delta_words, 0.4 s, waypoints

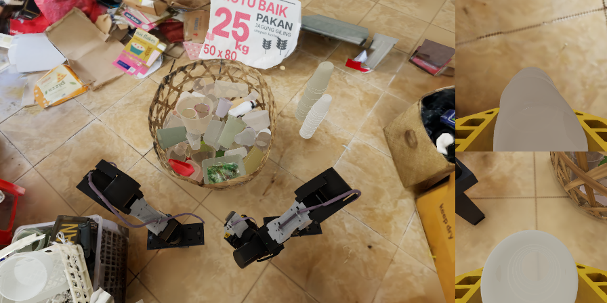R 10 972 183, -55 70 46, 63 -1 78, 57. L -474 1015 347, -24 91 33, 79 -1 61, 52. Camera 1166, -1 88 47, 100 1 0

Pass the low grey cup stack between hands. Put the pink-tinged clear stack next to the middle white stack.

R up 53 away 1 ccw 1 close 6 L right 9 up 61 away 1 cw 1 close 5
